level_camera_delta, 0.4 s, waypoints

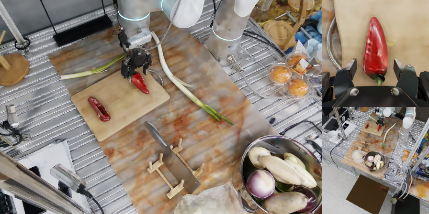R -73 938 617, -2 99 -15, -81 -10 -58, 68. Camera 990, 2 89 45, 100 -2 0

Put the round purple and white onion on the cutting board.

R501489502500500500501
